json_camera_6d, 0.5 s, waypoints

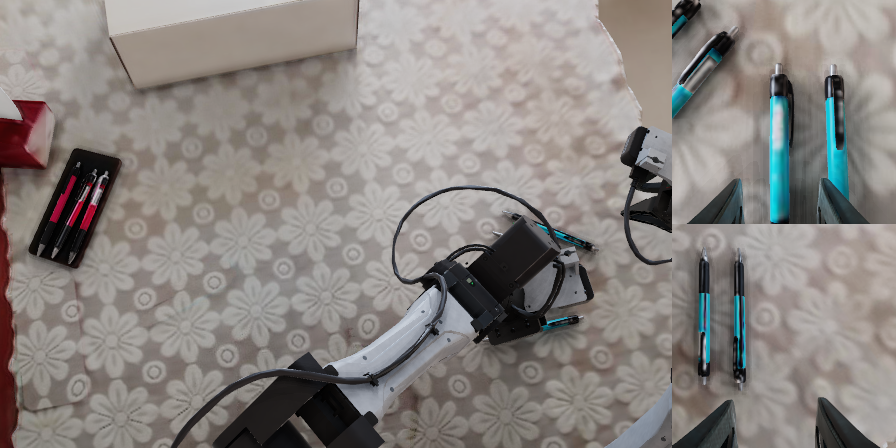R 378 -31 888, -45 9 89, 41 -86 30, 40. L 250 102 929, 55 14 82, 23 92 -31, 38. Camera 951, 0 -32 -95
{"right": {"position": [0.378, -0.031, 0.888], "rotation": [-0.794, -0.497, -0.352, 0.409, -0.863, 0.296], "gripper": 0.040}, "left": {"position": [0.250, 0.102, 0.929], "rotation": [0.803, -0.359, -0.475, 0.228, 0.923, -0.311], "gripper": 0.038}}

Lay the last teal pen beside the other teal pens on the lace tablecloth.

{"right": {"position": [0.378, -0.030, 0.888], "rotation": [-0.793, -0.497, -0.352, 0.409, -0.863, 0.296], "gripper": 0.040}, "left": {"position": [0.212, 0.093, 0.866], "rotation": [0.798, -0.357, -0.485, 0.227, 0.924, -0.307], "gripper": 0.039}}
